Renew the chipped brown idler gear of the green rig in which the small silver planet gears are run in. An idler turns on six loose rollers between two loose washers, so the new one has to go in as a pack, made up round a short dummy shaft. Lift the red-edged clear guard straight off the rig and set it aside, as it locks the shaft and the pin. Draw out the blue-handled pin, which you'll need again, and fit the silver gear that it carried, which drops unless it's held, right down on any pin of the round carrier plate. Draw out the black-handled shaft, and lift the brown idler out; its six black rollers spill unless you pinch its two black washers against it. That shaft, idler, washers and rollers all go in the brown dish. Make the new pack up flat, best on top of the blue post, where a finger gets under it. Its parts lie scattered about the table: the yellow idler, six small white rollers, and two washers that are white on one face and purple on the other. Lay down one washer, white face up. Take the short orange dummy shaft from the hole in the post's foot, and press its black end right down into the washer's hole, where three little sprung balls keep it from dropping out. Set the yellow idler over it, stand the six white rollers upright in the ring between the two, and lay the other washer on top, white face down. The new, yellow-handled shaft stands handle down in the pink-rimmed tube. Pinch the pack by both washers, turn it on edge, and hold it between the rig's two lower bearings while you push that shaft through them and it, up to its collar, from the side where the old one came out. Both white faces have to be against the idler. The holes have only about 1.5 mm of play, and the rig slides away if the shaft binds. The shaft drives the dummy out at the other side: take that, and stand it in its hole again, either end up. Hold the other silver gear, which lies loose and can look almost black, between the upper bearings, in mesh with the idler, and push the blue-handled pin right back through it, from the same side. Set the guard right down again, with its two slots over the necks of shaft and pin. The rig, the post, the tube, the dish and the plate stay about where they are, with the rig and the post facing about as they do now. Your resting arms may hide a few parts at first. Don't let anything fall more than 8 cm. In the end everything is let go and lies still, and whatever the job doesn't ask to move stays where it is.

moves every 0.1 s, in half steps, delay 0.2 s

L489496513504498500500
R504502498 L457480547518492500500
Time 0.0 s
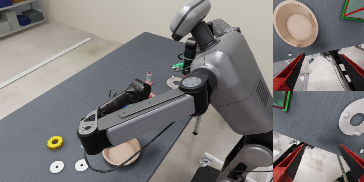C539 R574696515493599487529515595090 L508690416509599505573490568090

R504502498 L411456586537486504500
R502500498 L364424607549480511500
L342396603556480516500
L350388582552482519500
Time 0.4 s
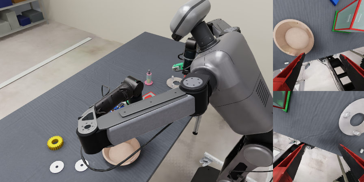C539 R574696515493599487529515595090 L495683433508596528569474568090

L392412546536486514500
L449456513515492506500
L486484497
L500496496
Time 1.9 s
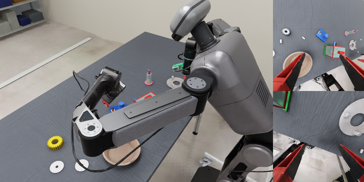C539 R573696514493599487527515595090 L473667444497586551566463566090

R368496454502450518500
R354488435504442520500
R348480413506438519500
R354474395506438519500
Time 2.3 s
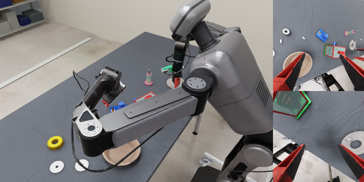C539 R553696509488598486497514599090 L473667444497586551566463566090

R367468385506440519500
R389466385508444517500
R412468393507452513500
R436474410505464512500
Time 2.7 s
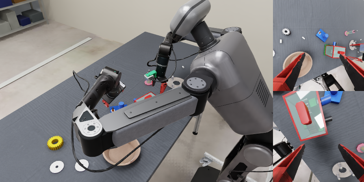C539 R524691489482597484451505587090 L473667444497586551566463566090

R462482442503478508500
R483490474502490504500
R493496493
hold
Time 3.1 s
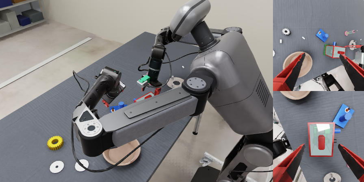C539 R516688477480597483437500577090 L473667444497586551566463566090

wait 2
R496516498
R494550497
R497564492498500498500
R505542491
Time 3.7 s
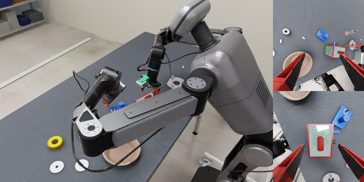C539 R514689477479596485436498577090 L473667444497586551566463566090

R502514496
hold
hold
hold
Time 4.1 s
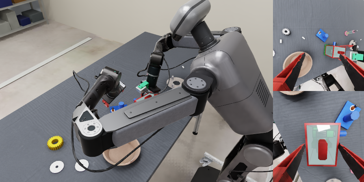C539 R515696476481597483437501577090 L473667444497586551566463566090

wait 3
R500500500500500500460
R500500500500500500460
R500500500500500500460
R500500500500500500460
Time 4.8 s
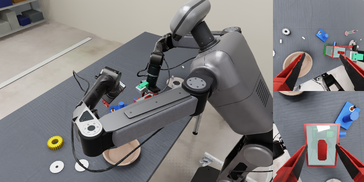C539 R514696476480597483437500577066 L473667444497586551566463566090

R500500500500500500460
R500500500500500500472
R500500500500500500480
R500500500500500500480
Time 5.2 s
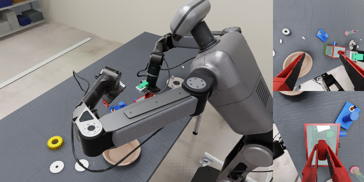C539 R514696476480597483436500577020 L473667444497586551566463566090

R500500500500500500480
R500488500
R500476500
R500466500
R498460500
R498460496
R498460496
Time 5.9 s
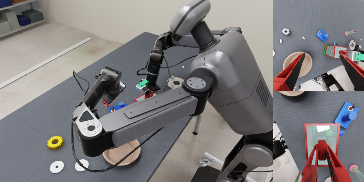C539 R515692476481597484437501578020 L473667444497586551566463566090

R498462496
R498462498
R498462496
R498460496
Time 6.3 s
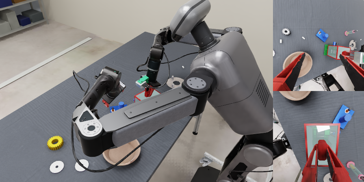C539 R515686476481597484437501578020 L473667444497586551566463566090

R498460498
R498460498
R498462498
R498462498
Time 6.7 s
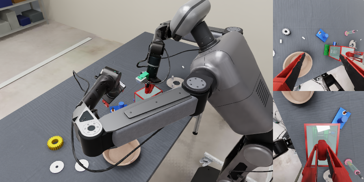C539 R515680476481597484437501577020 L473667444497586551566463566090

R498472498
R496472498
R498468498
R496462498
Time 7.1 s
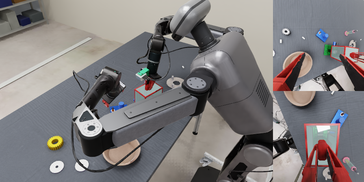C539 R515676476481597484436501577020 L473667444497586551566463566090

R494462499
R496462498
R496474500
R496486500
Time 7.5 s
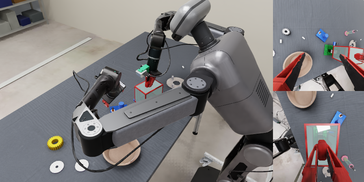C539 R515670476481597483436501577020 L473667444497586551566463566090

R498494500
R498494500
R498494498
R498494500
R498494500
R498496500
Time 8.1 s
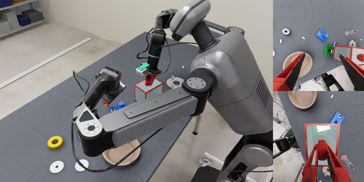C539 R515668476481597483436501577020 L473667444497586551566463566090

hold
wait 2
R482496518494510499490
R450490556479528494490
R436486577477536496490
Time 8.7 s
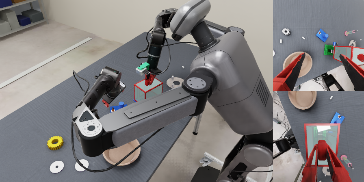C539 R514668475481597483437501577020 L473667444497586551566463566090

R456494563490526499490
R490502523496508498490
R506504495
R504504496
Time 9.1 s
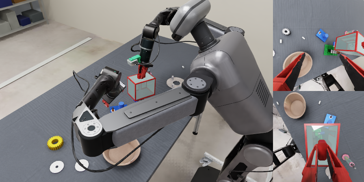C539 R505666486478595476451510587020 L473667444497586551566463566090

R502504498
R502504496
R502502498
hold
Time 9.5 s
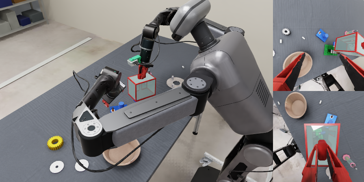C539 R505666486479595476451511586020 L473667444497586551566463566090

hold
R494502503
R479504512500502502490
R459506528500506502490
R437510547500510502490
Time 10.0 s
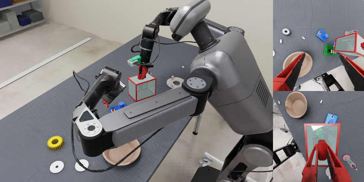C539 R505666486479595475450512586020 L473667444497586551566463566090

R420516565500514504490
R414522581500514504490
R414528598500516504490
R418534615502520502490
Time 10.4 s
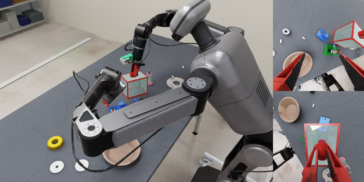C539 R493669496476594476454511588020 L473667444497586551566463566090

R427542630504520502490
R439548641506520499490
R453550646506520499490
R471550646508520497490
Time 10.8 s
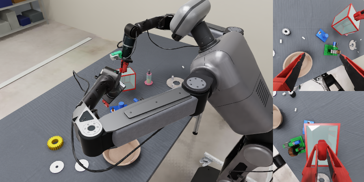C539 R476678522473594481465508593020 L473667444497586551566463566090

R487550640508518497490
R500546633508516497490
R508540616508514497490
R512532595508512495490
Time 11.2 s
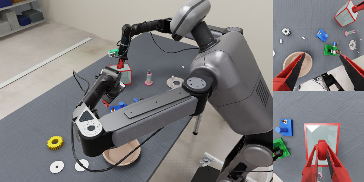C539 R473689549473596489475504597020 L473667444497586551566463566090

R512522573506508497490
R507508546504506498490
R502498520
R496490502
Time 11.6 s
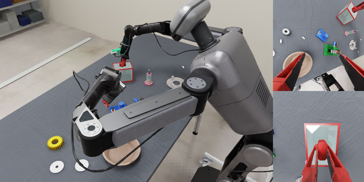C539 R476695564475597494481501598020 L473667444497586551566463566090

R496490496
R496490496
R496490498
R496490498
